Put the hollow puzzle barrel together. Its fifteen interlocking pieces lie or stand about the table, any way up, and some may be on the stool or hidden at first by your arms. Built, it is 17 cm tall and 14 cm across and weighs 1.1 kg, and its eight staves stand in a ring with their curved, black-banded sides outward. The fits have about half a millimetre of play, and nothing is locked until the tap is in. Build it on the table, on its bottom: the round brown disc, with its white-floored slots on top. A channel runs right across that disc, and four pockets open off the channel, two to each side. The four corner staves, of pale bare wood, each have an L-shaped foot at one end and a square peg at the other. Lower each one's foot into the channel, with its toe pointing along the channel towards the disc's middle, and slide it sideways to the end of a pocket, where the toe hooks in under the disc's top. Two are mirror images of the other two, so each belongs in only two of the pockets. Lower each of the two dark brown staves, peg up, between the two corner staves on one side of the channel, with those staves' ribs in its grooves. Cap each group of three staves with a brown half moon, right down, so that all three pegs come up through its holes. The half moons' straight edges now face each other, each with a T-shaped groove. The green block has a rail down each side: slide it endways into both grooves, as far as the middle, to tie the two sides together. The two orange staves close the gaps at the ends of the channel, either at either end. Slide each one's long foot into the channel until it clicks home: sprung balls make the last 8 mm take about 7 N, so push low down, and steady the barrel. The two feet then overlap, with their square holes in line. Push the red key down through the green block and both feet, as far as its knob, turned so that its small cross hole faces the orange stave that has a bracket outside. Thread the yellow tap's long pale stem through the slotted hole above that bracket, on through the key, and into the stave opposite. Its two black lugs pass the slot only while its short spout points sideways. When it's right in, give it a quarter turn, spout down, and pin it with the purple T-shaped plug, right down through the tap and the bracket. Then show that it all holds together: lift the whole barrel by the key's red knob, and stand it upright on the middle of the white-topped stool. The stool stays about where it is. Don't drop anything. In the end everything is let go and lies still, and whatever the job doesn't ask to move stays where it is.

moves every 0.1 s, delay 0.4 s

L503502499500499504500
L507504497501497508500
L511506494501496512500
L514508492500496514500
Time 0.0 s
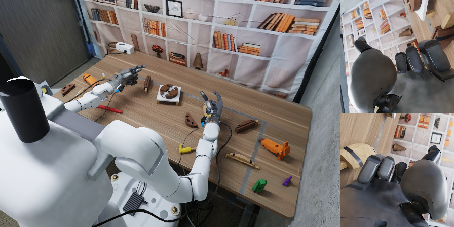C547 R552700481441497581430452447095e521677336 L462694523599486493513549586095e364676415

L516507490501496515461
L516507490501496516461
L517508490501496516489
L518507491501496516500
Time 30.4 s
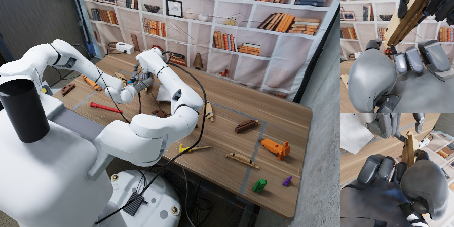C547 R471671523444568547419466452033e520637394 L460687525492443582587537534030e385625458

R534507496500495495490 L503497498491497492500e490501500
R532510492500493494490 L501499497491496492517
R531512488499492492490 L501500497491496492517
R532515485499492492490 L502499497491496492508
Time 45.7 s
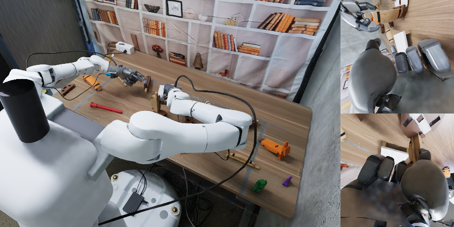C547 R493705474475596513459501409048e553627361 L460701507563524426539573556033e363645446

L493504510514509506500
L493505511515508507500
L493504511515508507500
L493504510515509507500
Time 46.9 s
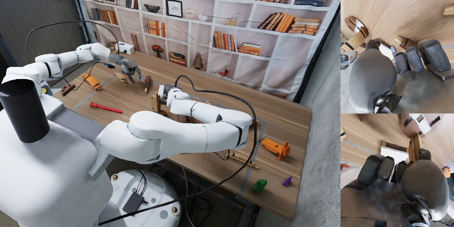C547 R492705474475596513459501409048e553627361 L448710519520582446547541578033e371637453

L491504509515509507500
L492504509515509506500
L492504509515509506500
L491505508514509507500
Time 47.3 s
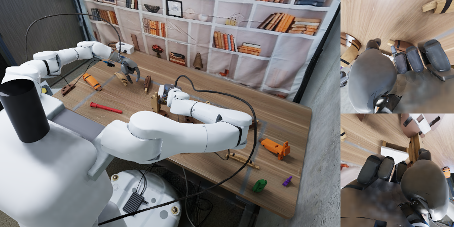C547 R492705474475596513459501409048e553627361 L444713524505593463553529580033e370634454

L491506508514509507500
L491505509515509507500
L491506508515508507500
L492506508514508507500
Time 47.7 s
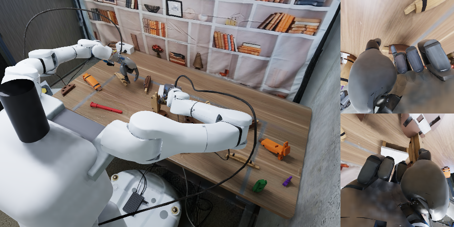C547 R492705474475596513459501409048e553627361 L440715528492598484561518577033e366632453

L492506507514509507500
L492507506514508506500
L495505503508505503500
L495506501506504503500
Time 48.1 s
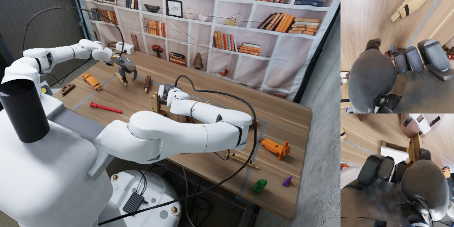C547 R492705474475596513459501409048e553627361 L436717532480598507569508572033e361630452

L494505504508505504500
L495505503508504504500
L496505502505503503500
L496504502505504503500
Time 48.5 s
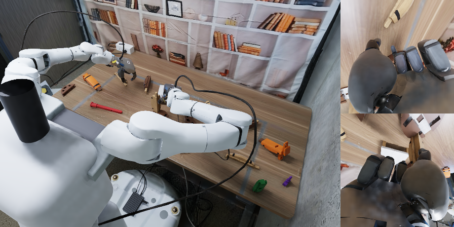C547 R492705474475596513459501409048e553627361 L433719535475594524575503566033e358630451

L495504504507504504500
L495504503507503503500e495506496
L498504500503502502500
L499503499
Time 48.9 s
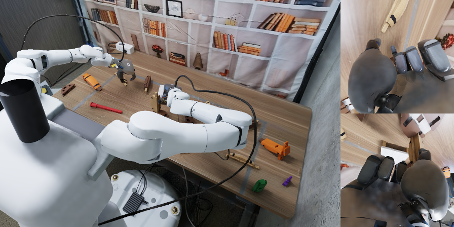C547 R492705474475596513459501409048e553627361 L432720536473590533578500562033e356631450

hold
hold
hold
L498508505500501499500
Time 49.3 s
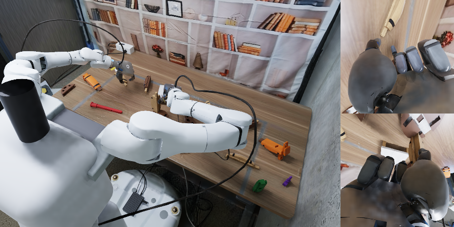C547 R492705474475596513459501409048e553627361 L430721537471587540580499559033e355632449

L495516509501502498500
L494514506
L494515504
L497514506
L496513505
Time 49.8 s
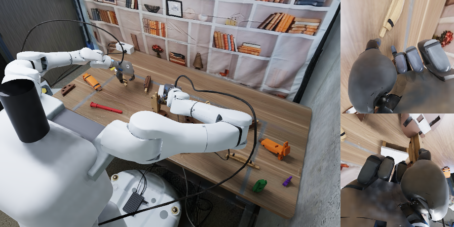C547 R492705474475596513459501409048e553627361 L430723539473587542582497558033e356633449

L496511503
L497509503
L498509503
L498508502
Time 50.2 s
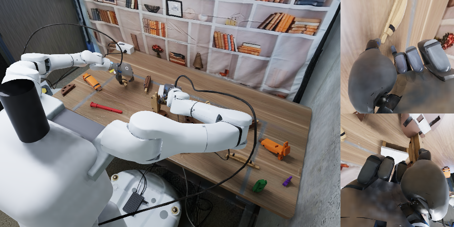C547 R492705474475596513459501409048e553627361 L428728541473587542581497558033e359635450

L498508502
L498508502
L498507501
L499504500500501500466
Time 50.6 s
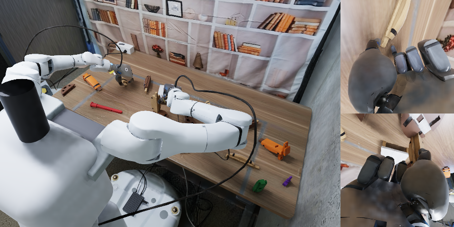C547 R492705474475596513459501409048e553627361 L427731543473587542581497558033e361636450

L500502500500501500466
L500502500499500500494
L499502499499500500494
L499502499500500500494
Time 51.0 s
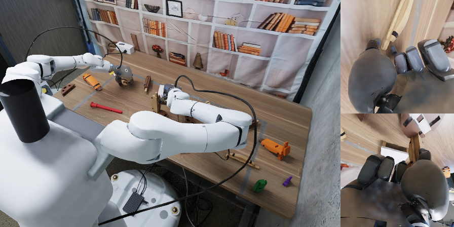C547 R492705474475596513459501409048e553627361 L426733543474587542582497558009e363637451

L499502499
L499502499
L499501499
hold
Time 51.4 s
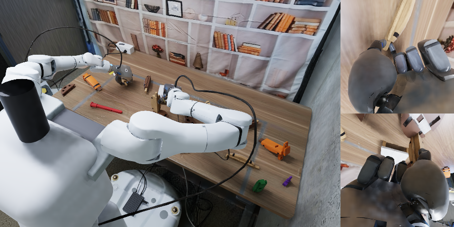C547 R492705474475596513459501409048e553627361 L426733544474587542582497558009e364637451

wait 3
R503489499500499501500 L499488499
R506477497500498503500 L500475499
R509475499501496506500 L507466496499499498494
R509480501501494509500 L517459494498498495494
R510489500500495508500 L517465493498498495494
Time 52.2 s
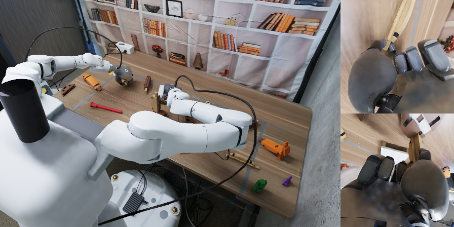C547 R492704473474596512460500408048e554626359 L426733543473587541582498558009e362636450

R512490501500496507500 L518469490497498494494
R508489500501494509500 L521471485496497494494
R510488501502494509500 L523471484496497494494
R512489500502495509505 L523471483495498494494
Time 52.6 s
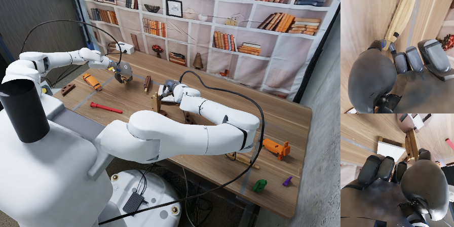C547 R494696473463592510467497406048e556623354 L429723538475590536580498560009e357632450

R510490499502495509505 L522471483495498494494
R510491499502494509500 L522471484495498494494
R510491499503494509500 L523470484494498494494
R509491500503495509500 L522470484494498494494
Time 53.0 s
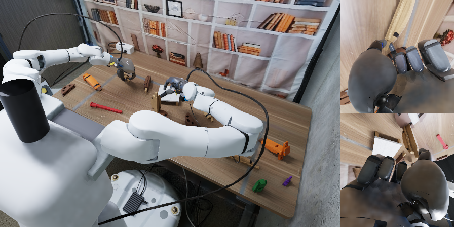C547 R495691473452587508476496403049e557622352 L436715531480594529578498563008e353630449

R508491500503495509500 L522470485495498494494
R508491500504495509500 L522470485495499495494
R508491500505495509500 L522470484494500495494
R508492499505495508500 L523469485494500494494
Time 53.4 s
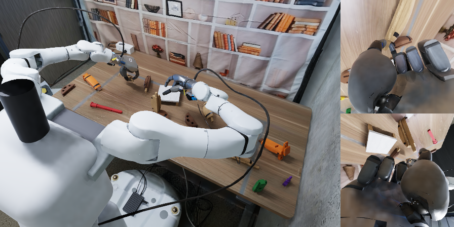C547 R498684472438579506487497401052e556624352 L445706520486598516576500565008e351628448

R508491499506495508500 L523470484494500495494
R508490499507496508500 L523470483493501495494
R508491499507496508500 L524470483493501495494
R508491499507497507500 L524470484494502495494
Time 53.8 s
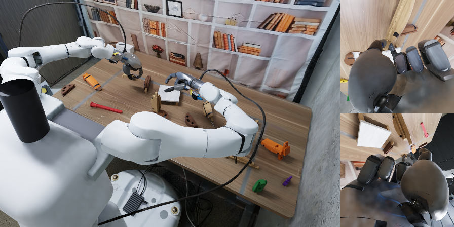C547 R500679471428569505496503400052e554628356 L452697512493600505575502566008e351626448

R508490500508498507500 L524470483494502495494e509502504
R508489499509498507500 L524470482493502495494e509502504
R508489499509499506500 L525471481493503495494
R508489499509501505500 L523473482493503496494
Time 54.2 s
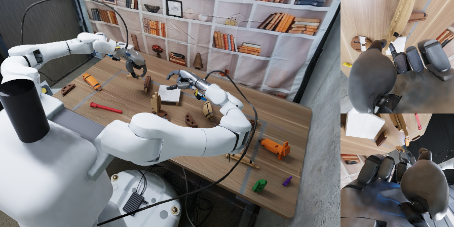C547 R502674470421561507502513401052e551633361 L459690504497600494576506565008e352626449

R508488499509501505500e487519507 L523471483493503496494
R507488499509502504500e489517503 L523470483493504496494
R506488500508503504500 L524470483493504496494
R507489499507503503500 L524471483493504496494
